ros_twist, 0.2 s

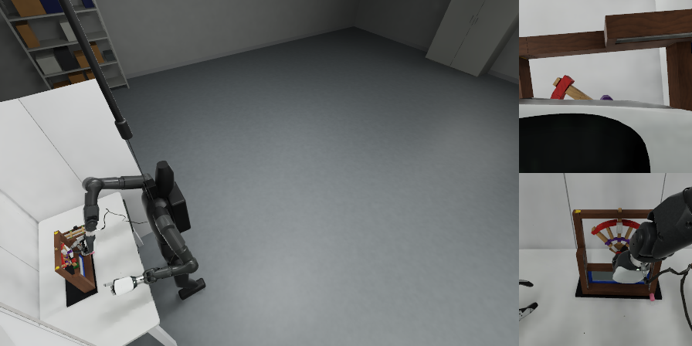R 546 -38 223, 95 -30 -7, -4 10 -99, 25, tips -59 130 173, -54 178 166, -41 122 106, -58 127 97, -85 124 93. L 404 264 171, 66 -61 -44, 69 26 67, 46, tips -5 119 188, -5 185 181, 5 124 115, 24 130 113, 45 130 116. Camera -29 1224 1692, -37 -59 -72, -84 53 0

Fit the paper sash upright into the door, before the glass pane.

right_twist: {linear: {x: -0.040, y: 0.008, z: 0.002}, angular: {x: 0.00, y: 0.00, z: 0.00}}
right_gripper: {position: 0.033}
right_thumb: {thumb_x: 0.000, thumb_y: 0.000, thumb_z: 0.000}
right_index: {index_x: 0.000, index_y: 0.000, index_z: 0.000}
right_middle: {middle_x: 0.000, middle_y: 0.000, middle_z: 0.000}
right_ring: {ring_x: 0.000, ring_y: 0.000, ring_z: 0.000}
right_little: {little_x: 0.000, little_y: 0.000, little_z: 0.000}
left_twist: {linear: {x: 0.000, y: 0.000, z: 0.000}, angular: {x: 0.00, y: 0.00, z: 0.00}}
left_gripper: {position: 0.050}
left_thumb: {thumb_x: 0.000, thumb_y: 0.000, thumb_z: 0.000}
left_index: {index_x: 0.000, index_y: 0.000, index_z: 0.000}
left_middle: {middle_x: 0.000, middle_y: 0.000, middle_z: 0.000}
left_ring: {ring_x: 0.000, ring_y: 0.000, ring_z: 0.000}
left_little: {little_x: 0.000, little_y: 0.000, little_z: 0.000}
